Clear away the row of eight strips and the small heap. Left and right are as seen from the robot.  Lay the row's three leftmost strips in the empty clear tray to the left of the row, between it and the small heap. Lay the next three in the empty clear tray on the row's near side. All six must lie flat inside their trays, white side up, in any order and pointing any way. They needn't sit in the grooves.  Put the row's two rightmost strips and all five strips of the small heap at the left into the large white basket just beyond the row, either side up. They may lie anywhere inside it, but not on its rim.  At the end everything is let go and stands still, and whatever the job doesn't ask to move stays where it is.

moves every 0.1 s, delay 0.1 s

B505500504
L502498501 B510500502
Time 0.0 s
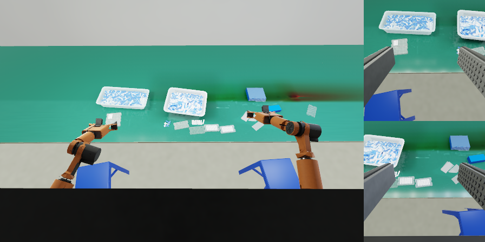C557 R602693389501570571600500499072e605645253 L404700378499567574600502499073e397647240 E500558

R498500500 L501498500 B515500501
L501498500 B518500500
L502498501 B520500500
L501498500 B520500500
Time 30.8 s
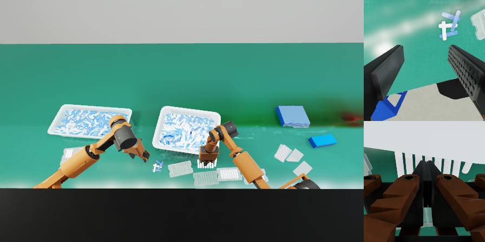C558 R534733330501600500600499500000e580644269 L452701325500600500596500471054e399642275 E500558

R500503500500500500506
R500502500500500500505
R500502500500500500505
R500502500500500500505
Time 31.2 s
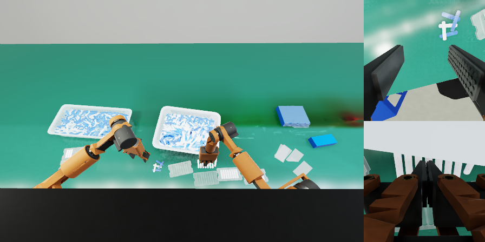C558 R534735330501600500600499500001e579644269 L452701325500600500596500471054e399642275 E500558

R500502500500500500505
R500502500500500500505
R500500500500500500505
R500500500500500500505
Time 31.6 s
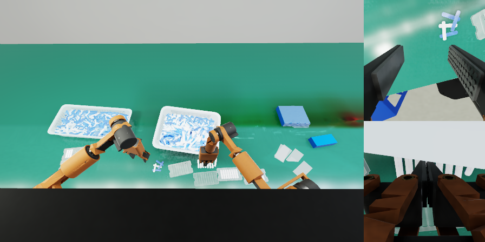C558 R533735330500600500600500500001e579644269 L452701325500600500596500471054e399642275 E500558

R500501500500500500505
R500499500500500500505
R501498499500500500505
R500499499500500500505
R500500500500500500505
R500500500500500500505
R500500500500500500514
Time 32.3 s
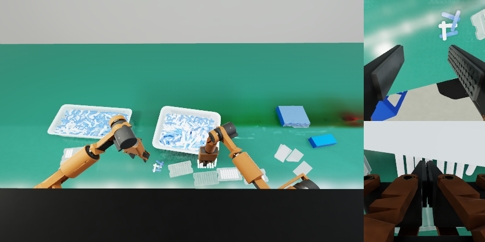C558 R533735330500600500600500500001e579644269 L452701325500600500596500471054e399642275 E500558

R500500500500500500514
R500500500500500500510
hold
hold
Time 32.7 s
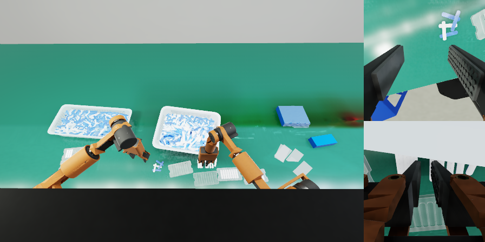C558 R533735330500600500600500500013e579644269 L452701325500600500596500471054e399642275 E500558

hold
hold
R500500500500500500512
R500500500500500500512
R500495500500500500508
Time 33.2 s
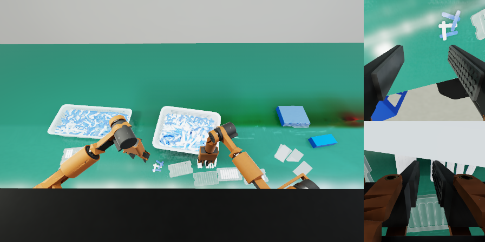C558 R533735330500600500600500500019e579644269 L452701325500600500596500471054e399642275 E500558

R501489500
R498492500500500500509
R495498499500500500509
R495499499500500500507
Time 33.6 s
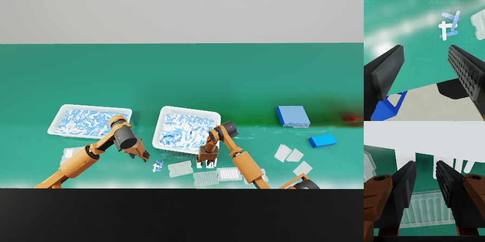C558 R533733330500600500600500500028e579644269 L452701325500600500596500471054e399642275 E500558

R495499500
R495499500
R495499500
R496500499
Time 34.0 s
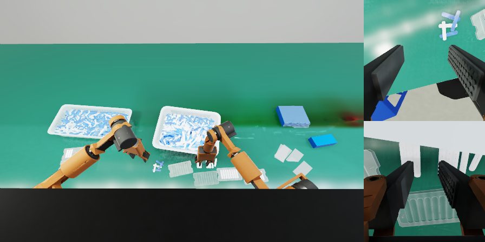C558 R531733329500600499600500500031e578643269 L452701325500600500596500471054e399642275 E500558

R497499500
R497499500500500500509
R496499499500500500509e502499505
R495499500500500500506e502499505
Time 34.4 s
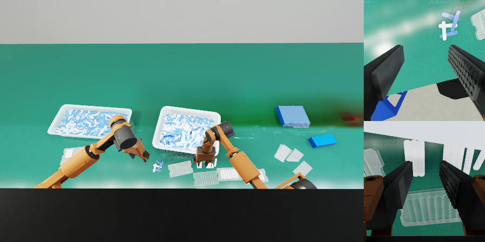C558 R529733329500600499600500500036e577643269 L452701325500600500596500471054e399642275 E500558

R496499501
R496499500
R497500500
R499500500
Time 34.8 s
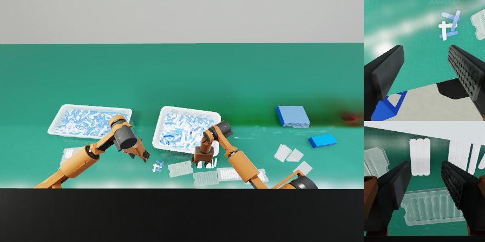C558 R528733329500600499600500500038e577643270 L452701325500600500596500471054e399642275 E500558

hold
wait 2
R499501501
R498502501
R497503500
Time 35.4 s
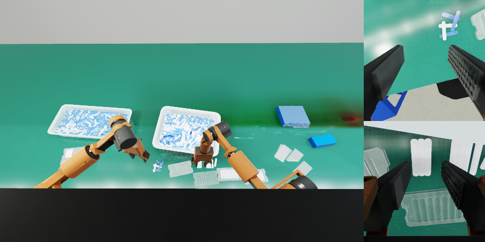C558 R527733329500600499600500500038e576643271 L452701325500600500596500471054e399642275 E500558

R497503500
R497503501
R497503501
R499502501
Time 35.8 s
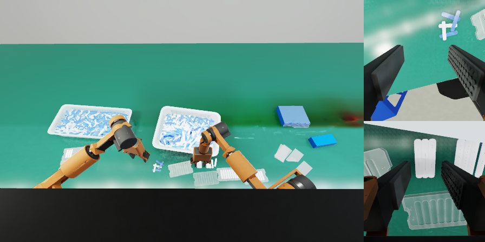C558 R526735329500600499600500500038e575642271 L452701325500600500596500471054e399642275 E500558

R500502500
R500502500
R500502500
R500503500e506500502
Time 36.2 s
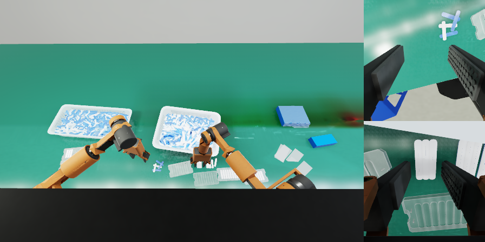C558 R526736329500600499600500500038e575642271 L452701325500600500596500471054e399642275 E500558

R499503500e506500503
R499502501
R500500500
R500500500
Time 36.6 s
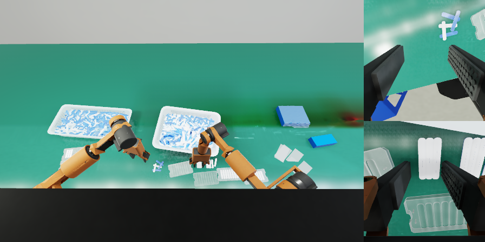C558 R525736329500600499600500500038e576642272 L452701325500600500596500471054e399642275 E500558

hold
R500499500
R500498500
hold
R501499500500500500495
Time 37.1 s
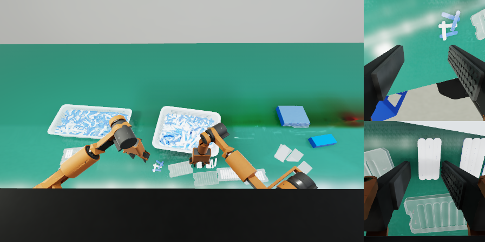C558 R525736329500600500600500500039e576642272 L452701325500600500596500471054e399642275 E500558

R500499500500500500495
R500499500500500500492
R500499500500500500492
R500499500500500500492
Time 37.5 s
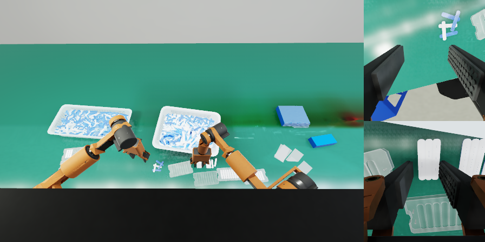C558 R525736329500600500600500500031e576642272 L452701325500600500596500471054e399642275 E500558

R500499500500500500492
R500500500500500500492
R500500500500500500492
R500499500500500500495
